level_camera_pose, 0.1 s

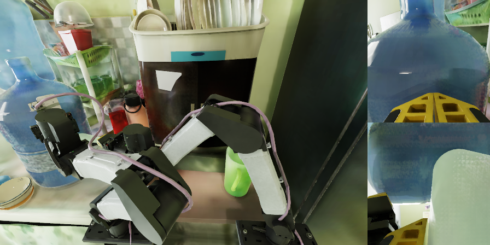R -292 344 449, -90 2 44, 2 100 0, 9. L -429 240 466, -64 -17 75, 76 1 65, 0. Camera 559, -2 52 86, 100 3 0
R427586362410502544502600500009 L393560366436483575576501565000

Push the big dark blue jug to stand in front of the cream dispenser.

R428586364410501544501600500000 L393560367435483574575501566000
